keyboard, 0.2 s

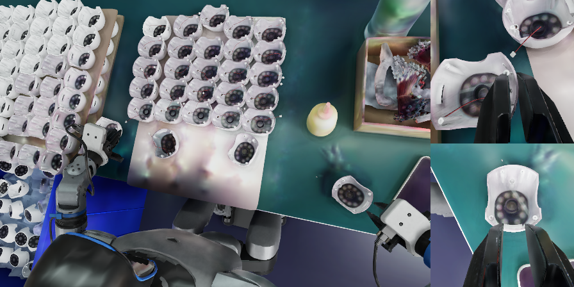R 160 644 -36, -52 72 45, 67 1 74, 19. L -460 651 164, 13 64 75, 91 21 -34, 7. Camera 709, -26 95 17, 96 27 0

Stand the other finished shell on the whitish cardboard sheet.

L> d7 f10 s16 i1 e8 x7
